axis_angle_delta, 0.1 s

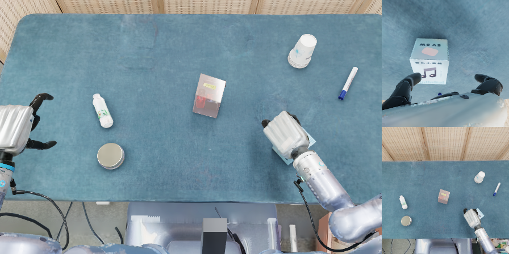R 347 -211 107, 33 -31 -89, 73 68 3, 88, tips -2 81 134, -9 153 141, -21 78 98, -34 85 78, -49 82 68. L 317 379 221, 49 -35 -80, 85 1 52, 96, tips -11 70 140, -2 154 141, 12 81 93, 28 85 80, 45 83 71. Camera 24 35 876, 40 1 -91, 3 -100 0

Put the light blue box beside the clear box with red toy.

right position: -0.4 -1.2 -0.3; rotation: 0.50 0.69 -0.52 3.0; gripper: 9.6; thumb: 0.0 0.1 0.0; index: 0.0 -0.1 0.0
